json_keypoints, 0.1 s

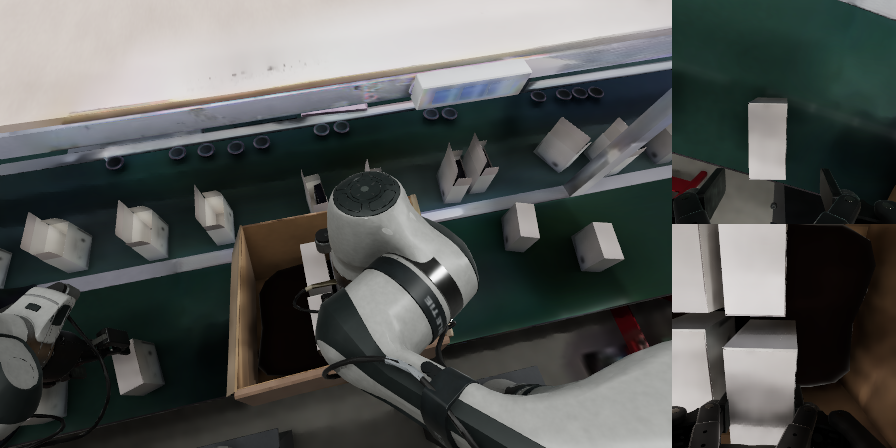R 244 -34 224, -14 -3 -99, 0 -100 3, 49. L 263 461 178, 0 -3 -100, 30 -95 3, 80. Camera 127 42 852, 44 -9 -89, -21 -98 0
{"right": {"points": [260.9, -30.4, 342.5, 243.7, 0.9, 222.8, 243.9, -68.5, 224.8]}, "left": {"points": [263.6, 464.8, 297.9, 278.3, 413.6, 179.4, 248.7, 508.7, 176.5]}}

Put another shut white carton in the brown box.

{"right": {"points": [259.0, -26.0, 340.7, 242.2, 8.4, 221.8, 241.8, -60.8, 222.0]}, "left": {"points": [263.5, 471.2, 296.3, 277.7, 423.8, 176.1, 249.5, 519.6, 176.5]}}
